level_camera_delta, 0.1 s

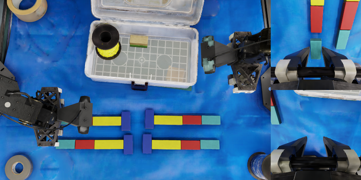R 266 699 205, -1 100 1, 1 -1 100, 40. L -223 747 75, -1 100 1, 0 1 -100, 26. Camera 787, 0 98 21, 100 0 0

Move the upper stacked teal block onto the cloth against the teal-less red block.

R502502499500500499501 L500500500500500500488
